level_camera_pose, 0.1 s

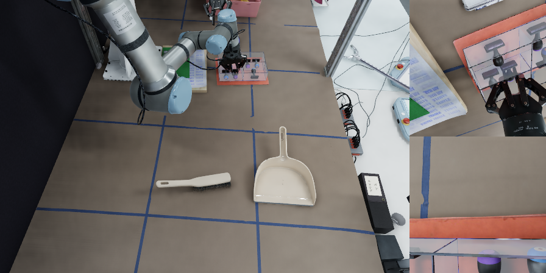R 159 976 1067, 21 98 -1, -98 21 1, 22. L 68 797 1210, 1 65 -76, 94 -27 -22, 37. Camera 1000, 1 82 57, 100 -1 0
R540744517521598499402521501022 L517699552501565424594473478037

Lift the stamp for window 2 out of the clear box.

R540744517521598500402521500000 L517699552501565424594473478038
